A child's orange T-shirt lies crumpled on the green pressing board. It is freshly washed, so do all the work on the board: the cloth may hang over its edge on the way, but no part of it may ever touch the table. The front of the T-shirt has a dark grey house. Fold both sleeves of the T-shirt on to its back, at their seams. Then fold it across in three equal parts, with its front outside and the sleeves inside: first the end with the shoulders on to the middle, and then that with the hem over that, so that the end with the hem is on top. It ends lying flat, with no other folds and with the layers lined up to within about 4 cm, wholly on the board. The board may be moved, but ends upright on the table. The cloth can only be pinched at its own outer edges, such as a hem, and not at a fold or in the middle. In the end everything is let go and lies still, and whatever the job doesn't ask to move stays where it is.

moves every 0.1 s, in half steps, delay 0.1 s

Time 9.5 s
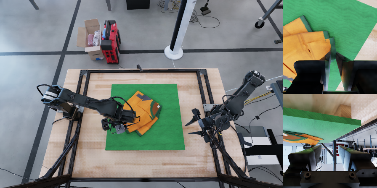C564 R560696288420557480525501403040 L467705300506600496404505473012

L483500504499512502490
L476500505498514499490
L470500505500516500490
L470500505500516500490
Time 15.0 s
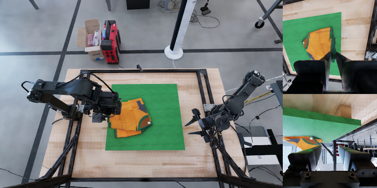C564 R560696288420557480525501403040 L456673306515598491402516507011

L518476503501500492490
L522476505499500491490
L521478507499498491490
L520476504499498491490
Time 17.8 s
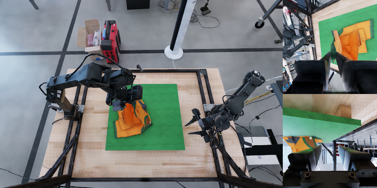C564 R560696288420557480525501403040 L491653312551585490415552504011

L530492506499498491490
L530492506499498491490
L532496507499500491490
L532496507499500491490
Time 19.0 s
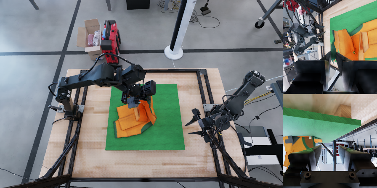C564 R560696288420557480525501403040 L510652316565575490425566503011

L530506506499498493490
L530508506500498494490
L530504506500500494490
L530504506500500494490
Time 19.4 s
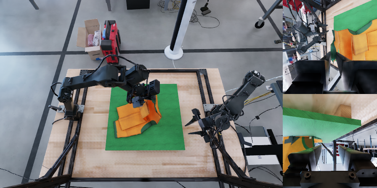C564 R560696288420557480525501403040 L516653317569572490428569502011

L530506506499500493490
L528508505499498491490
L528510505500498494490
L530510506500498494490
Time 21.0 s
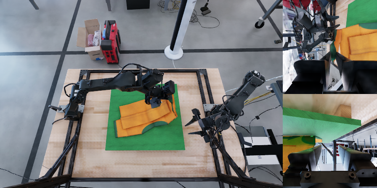C564 R560696288420557480525501403040 L537663321579560492439580500011

L514524502499498502490
L510528502500500506490
L510528502
L510526502500498504490
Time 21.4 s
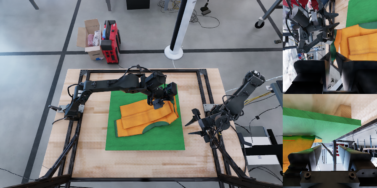C564 R560696288420557480525501403040 L539668321578562492438578500011

L508530501500498506490
L508530501
L506530500500500504490
L504532500500500506490
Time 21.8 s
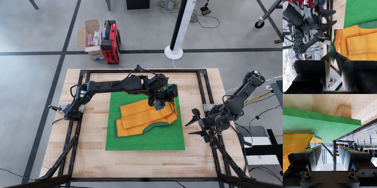C564 R560696288420557480525501403040 L541674322576565493435576499011

L504528500500498506490
L504528500500498506490
L504530502501498507490
L502530501501500507490
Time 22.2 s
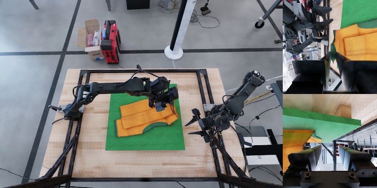C564 R560696288420557480525501403040 L541679322573568493432573499011

L500532500500500506490
L502530501500498506490
L498532499500498506490
L496528498500500506490
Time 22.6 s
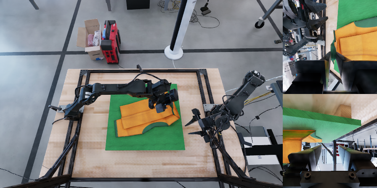C564 R560696288420557480525501403040 L541686322570572494428570498011

L496528498499500508490
L496522498501500507490
L496520500501500507490
L496520500500498506490
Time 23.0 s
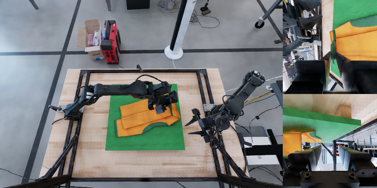C564 R560696288420557480525501403040 L540690321566575494425566498011

L498516499
L498514499498500504490
L498514499
L498512499500500504490
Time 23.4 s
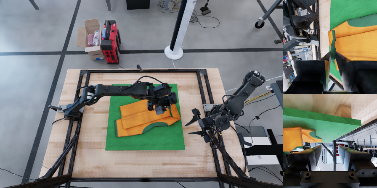C564 R560696288420557480525501403040 L539693321564577494423564497011

L498512499
L498510499501498503490
L498510499
L498510499501500503490
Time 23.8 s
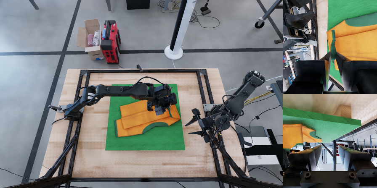C564 R560696288420557480525501403040 L539696321562578495422562497011

L498510499498500504490
L500508500
L498508499501500503490
L498512499
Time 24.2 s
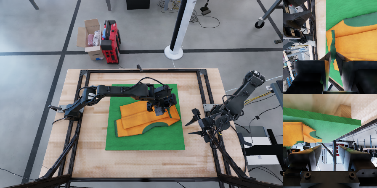C564 R560696288420557480525501403040 L538697321561579494421561497011

L497510501500500504490
L498512499
L500508500
L500506500
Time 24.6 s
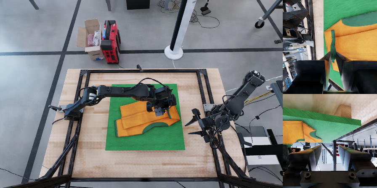C564 R560696288420557480525501403040 L538699321559581494419559497011

hold
hold
hold
hold
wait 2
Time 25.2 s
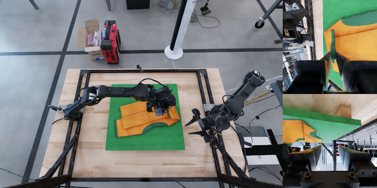C564 R560696288420557480525501403040 L538700321559581494419559497011

hold
hold
hold
hold
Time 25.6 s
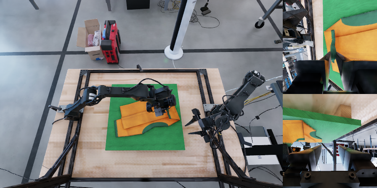C564 R560696288420557480525501403040 L538700321559581494419559497011

L498504499
L496506498
L495508496
L497508497
L496510498
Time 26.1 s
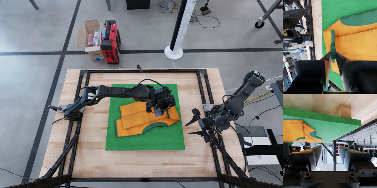C564 R560696288420557480525501403040 L537701321559581494419559497011

L494510498
L494510498
L496508498
L499504497
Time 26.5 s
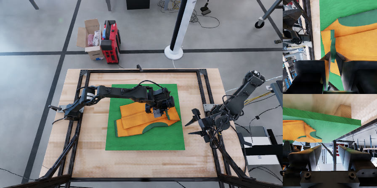C564 R560696288420557480525501403040 L536703320559581494419559497011

L498504499499498502521
L500500500499498502521
L500500500500500500517
hold
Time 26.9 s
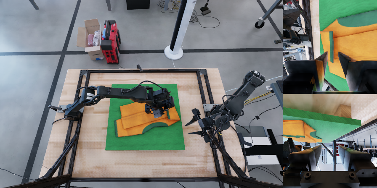C564 R560696288420557480525501403040 L536703320558581495419558497029

hold
hold
hold
hold
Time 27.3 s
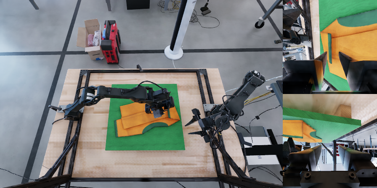C564 R560696288420557480525501403040 L536703320559581495419558497031

hold
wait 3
R495500507501500498500 L491498501494492500500
R490500513502500496500 L481498499490484498500
R484500517500500496500 L475498498486478498505
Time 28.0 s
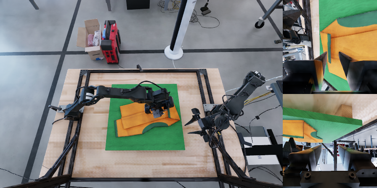C564 R559696289421558481524501403040 L534703320559581495419559491031

R484500517500498496500 L473500497486478498505
R486502518 L473500497486478498500
R484500517502500496500 L474500496486478498500
R483500519 L472498495484478498500
